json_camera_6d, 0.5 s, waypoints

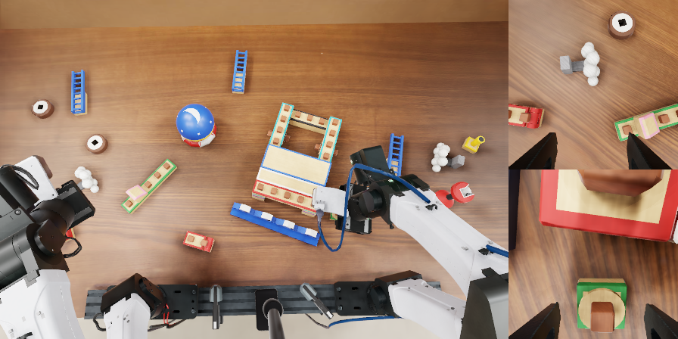R 208 106 761, -17 27 95, 16 -94 30, 55. L -353 57 599, -31 -20 93, 84 -52 17, 43. Camera 780, 0 -30 -95
{"right": {"position": [0.208, 0.106, 0.761], "rotation": [-0.971, -0.207, -0.118, 0.164, -0.940, 0.298], "gripper": 0.055}, "left": {"position": [-0.353, 0.057, 0.599], "rotation": [-0.445, -0.832, -0.331, 0.840, -0.516, 0.166], "gripper": 0.043}}

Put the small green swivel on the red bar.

{"right": {"position": [0.205, 0.107, 0.767], "rotation": [-0.970, -0.215, -0.115, 0.172, -0.938, 0.300], "gripper": 0.055}, "left": {"position": [-0.353, 0.057, 0.599], "rotation": [-0.446, -0.831, -0.332, 0.840, -0.516, 0.166], "gripper": 0.044}}
